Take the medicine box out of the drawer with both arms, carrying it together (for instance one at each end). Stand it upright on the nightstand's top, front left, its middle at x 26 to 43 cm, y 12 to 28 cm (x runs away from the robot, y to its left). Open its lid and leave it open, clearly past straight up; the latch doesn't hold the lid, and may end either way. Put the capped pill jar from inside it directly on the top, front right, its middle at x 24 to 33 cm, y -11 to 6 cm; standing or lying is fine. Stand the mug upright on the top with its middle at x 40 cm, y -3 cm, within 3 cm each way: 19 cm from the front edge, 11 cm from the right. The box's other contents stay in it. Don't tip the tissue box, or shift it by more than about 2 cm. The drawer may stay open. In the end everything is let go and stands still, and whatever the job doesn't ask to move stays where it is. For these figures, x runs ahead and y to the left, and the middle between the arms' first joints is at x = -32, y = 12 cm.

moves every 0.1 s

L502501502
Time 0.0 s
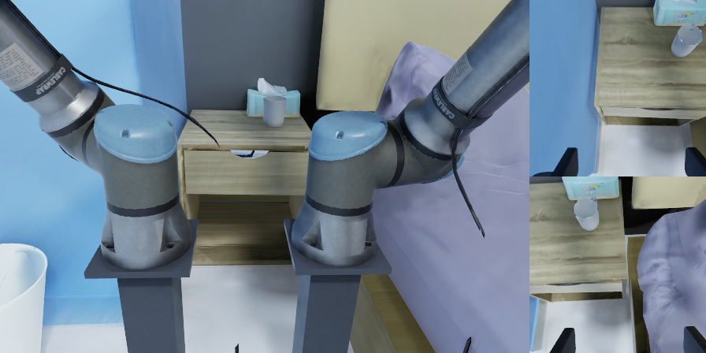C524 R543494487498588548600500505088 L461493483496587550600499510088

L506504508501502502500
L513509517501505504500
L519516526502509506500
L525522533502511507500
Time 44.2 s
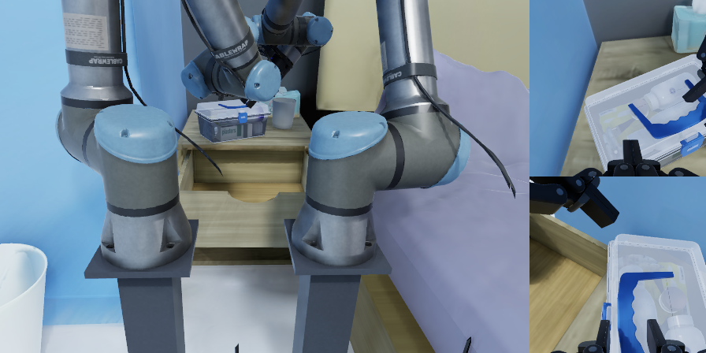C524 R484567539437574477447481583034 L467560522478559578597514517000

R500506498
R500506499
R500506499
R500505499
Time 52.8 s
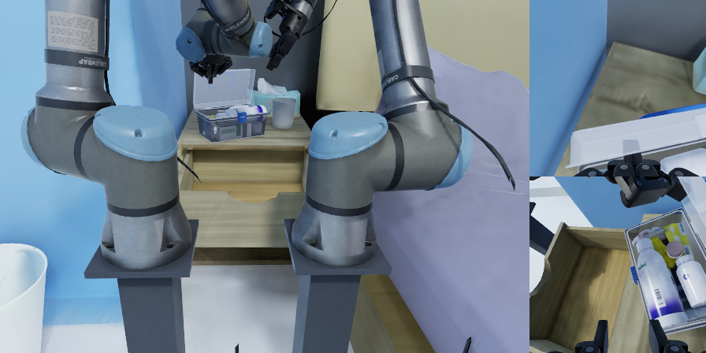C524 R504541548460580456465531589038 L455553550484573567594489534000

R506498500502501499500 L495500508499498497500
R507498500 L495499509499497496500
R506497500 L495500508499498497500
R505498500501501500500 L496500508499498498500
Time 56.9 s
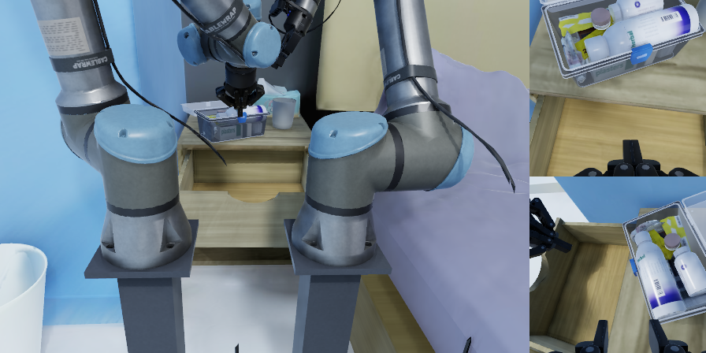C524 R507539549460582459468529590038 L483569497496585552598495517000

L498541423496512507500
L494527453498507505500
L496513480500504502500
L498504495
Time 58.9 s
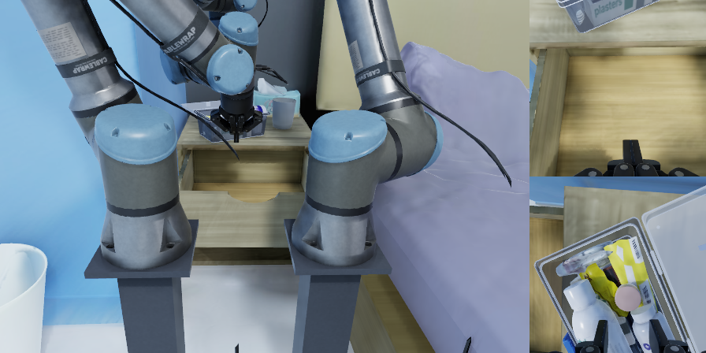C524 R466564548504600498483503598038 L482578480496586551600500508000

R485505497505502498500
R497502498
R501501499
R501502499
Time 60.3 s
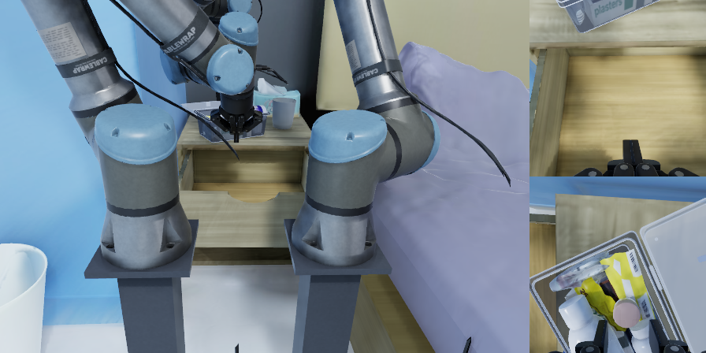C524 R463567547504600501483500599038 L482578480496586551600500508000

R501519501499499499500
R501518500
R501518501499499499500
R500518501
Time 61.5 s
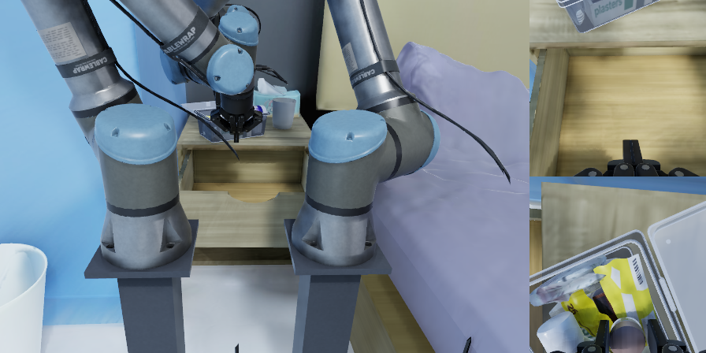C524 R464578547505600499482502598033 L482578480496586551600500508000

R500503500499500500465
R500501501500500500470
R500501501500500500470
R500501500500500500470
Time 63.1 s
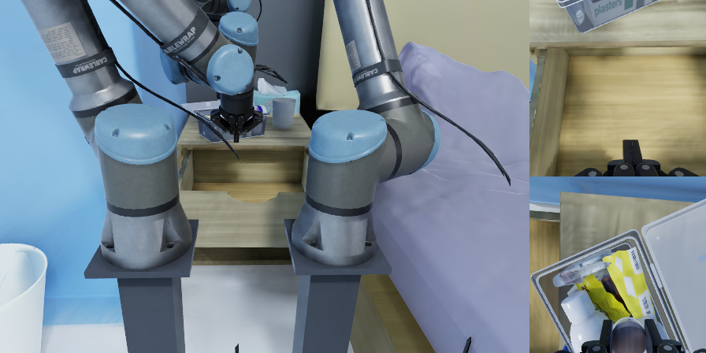C524 R464565547505600499482502598030 L482578480496586551600500508000

hold
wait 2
R534498501
R607495495
R670494480
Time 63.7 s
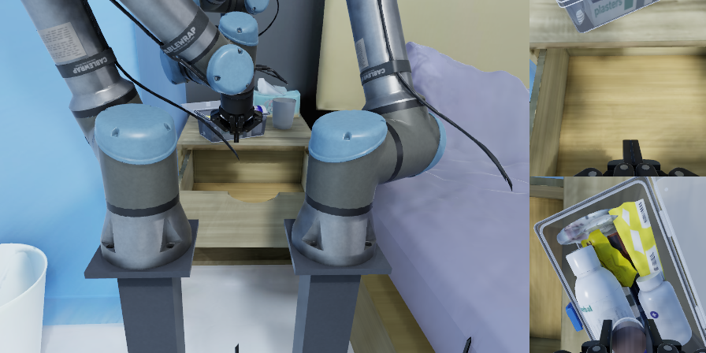C524 R486564547505600499482502598030 L482578480496586551600500508000

R624495481
R580498480
R529501492
R523501493
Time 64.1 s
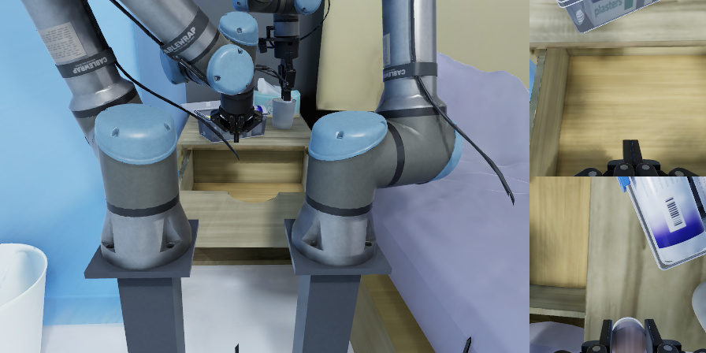C524 R516563541505600499482502598030 L482578480496586551600500508000

hold
hold
hold
hold
R500517501
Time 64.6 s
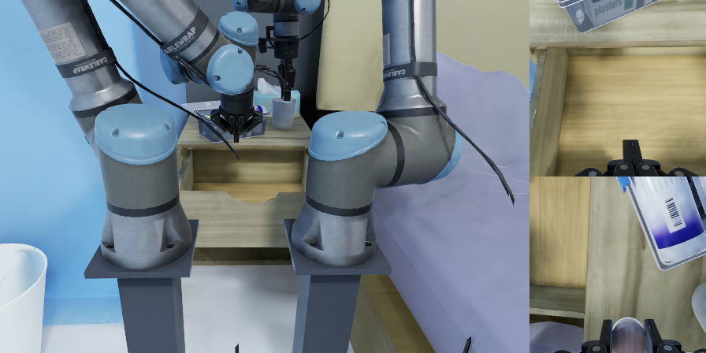C524 R516563541505600499482502598030 L482578480496586551600500508000

R499551503
R500581500
R501575497
R502540496
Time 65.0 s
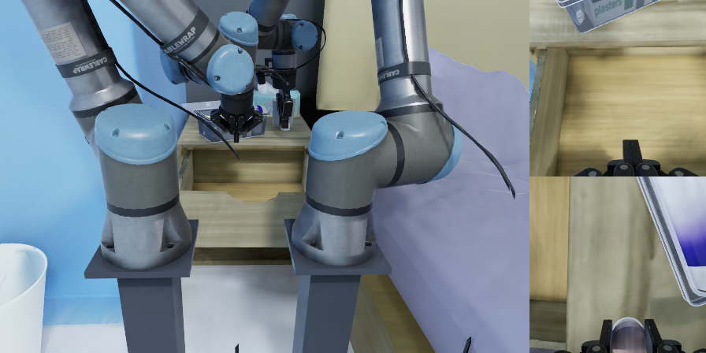C524 R516586541505600499482502598030 L482578480496586551600500508000

R501512498
hold
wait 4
R500506500
R500512500
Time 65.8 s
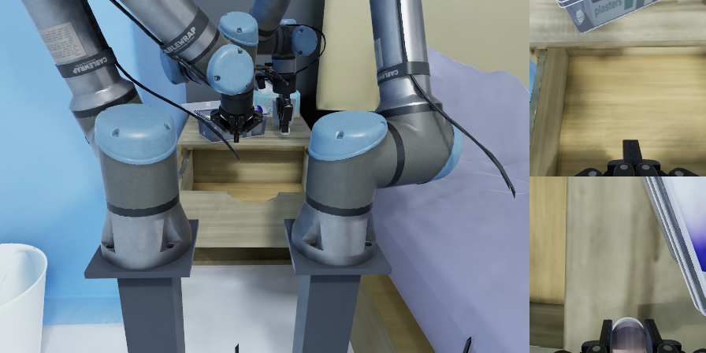C524 R516588541505600499482502598030 L482578480496586551600500508000

R500513500
R500510500
R500506500
R500504500
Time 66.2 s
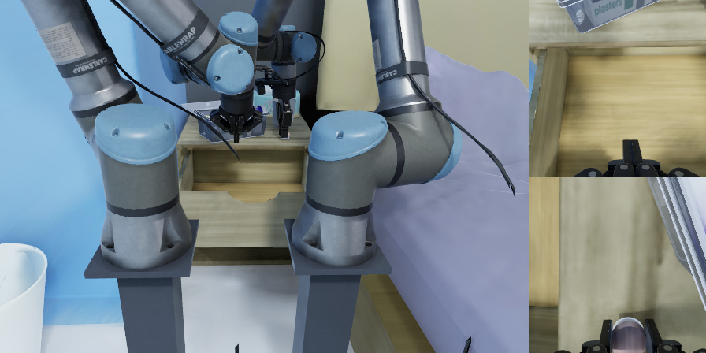C524 R516593541505600499482502598030 L482578480496586551600500508000

R500502500500500500526
R500501500500500500526
R500501500500500500526
R500500500500500500517
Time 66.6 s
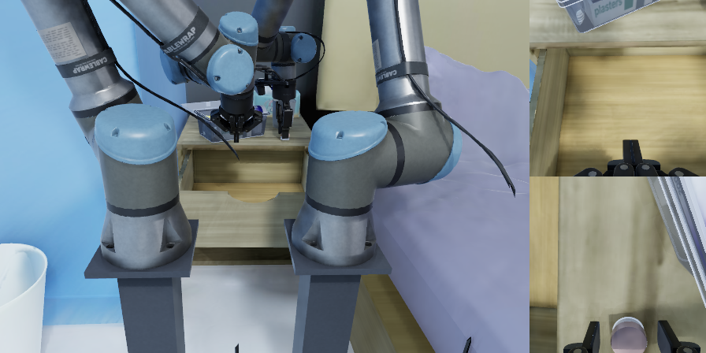C524 R516593541505600499482502598054 L482578480496586551600500508000

R500494500
R500487500
R500482500
R500480501
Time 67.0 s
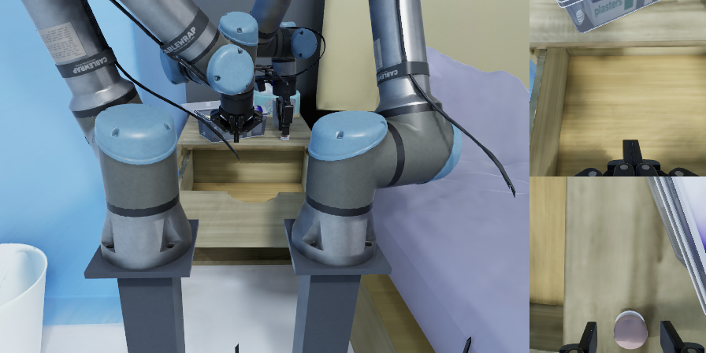C524 R516590541505600499482502598056 L482578480496586551600500508000

R500481501
R500481502
R500481502
R500481502
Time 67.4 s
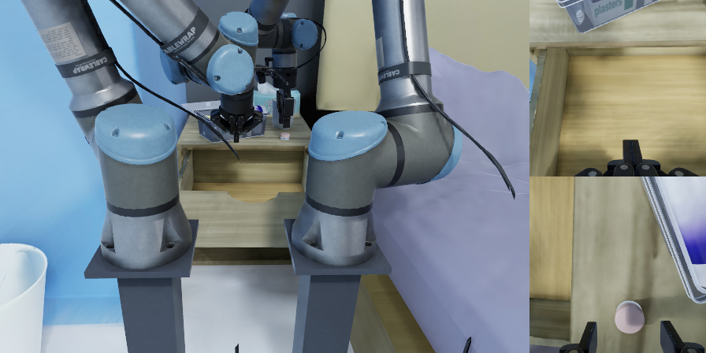C524 R516584541505600499482502598056 L482578480496586551600500508000

R499481501
R500481501
R500480501
R500481502
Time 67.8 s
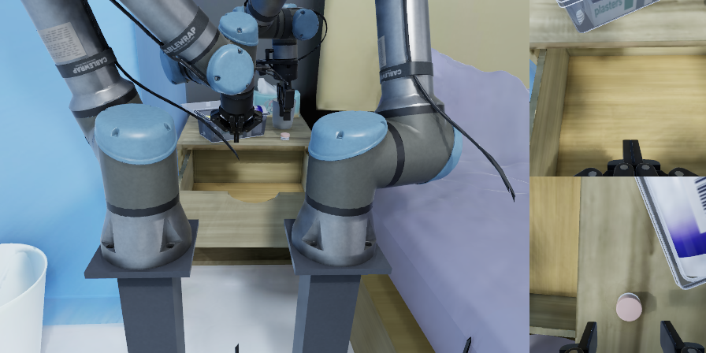C524 R516578541505600499482502598056 L482578480496586551600500508000

R499488501
R499493501
R500497501
R500497501
R500498501
R500498501
R500498501
R500498501
R500498501
R500498501
R500498500
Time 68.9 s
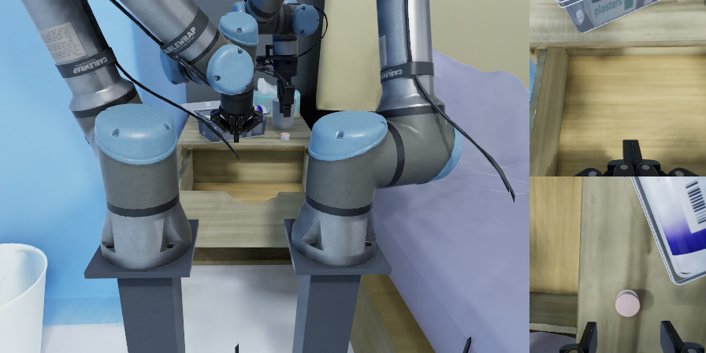C524 R516576541505600499482502598056 L482578480496586551600500508000

hold
hold
hold
hold
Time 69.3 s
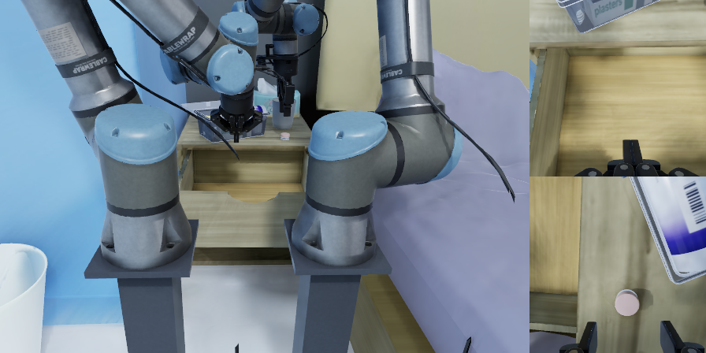C524 R516575541505600499482502598056 L482578480496586551600500508000

hold
hold
hold
hold
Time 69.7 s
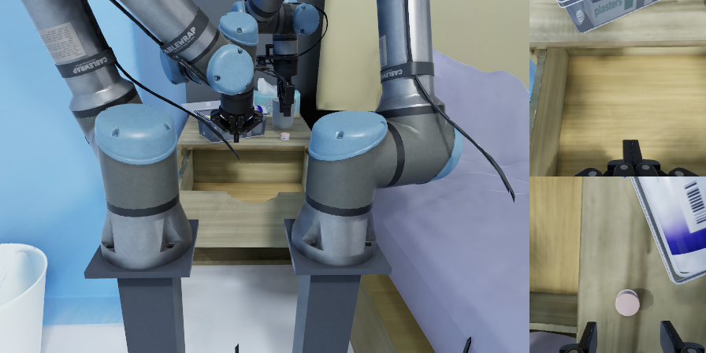C524 R516575541505600499482502598056 L482578480496586551600500508000

hold
hold
hold
hold
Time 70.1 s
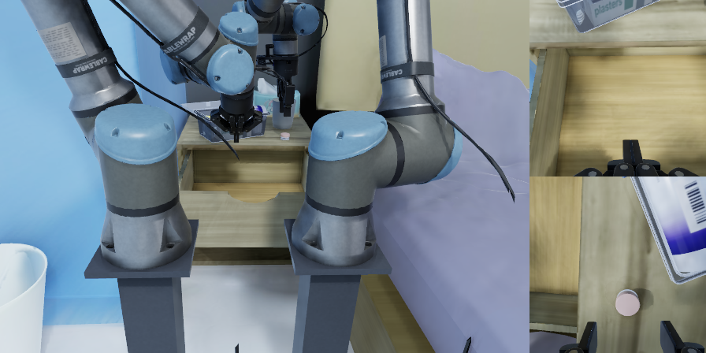C524 R516575541505600499482502598056 L482578480496586551600500508000

hold
hold
hold
hold
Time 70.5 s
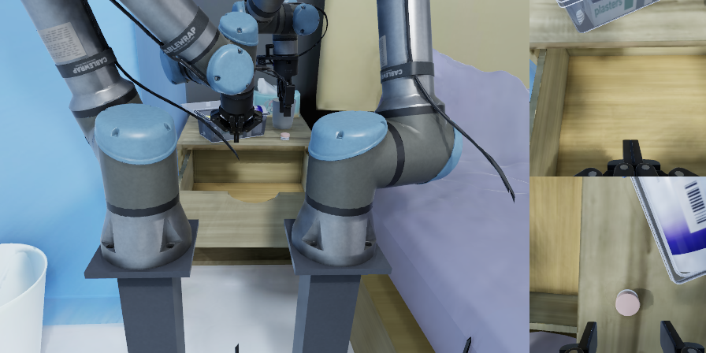C524 R516575541505600499482502598056 L482578480496586551600500508000

done
